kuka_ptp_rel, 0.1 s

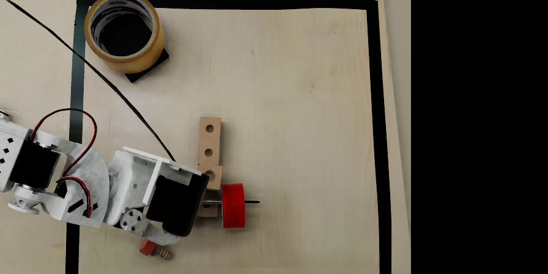R joints 19 -14 30 29 -88, 255 -92 103, 68 -23 -69, 32 95 1, 34. Camera 286 -73 549, -1 14 -99, 100 1 -1

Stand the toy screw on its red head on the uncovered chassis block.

PTP_REL {A1 0.75, A2 2.39, A3 -3.82, A4 4.77, A5 -0.19}
GRIP(33.0)
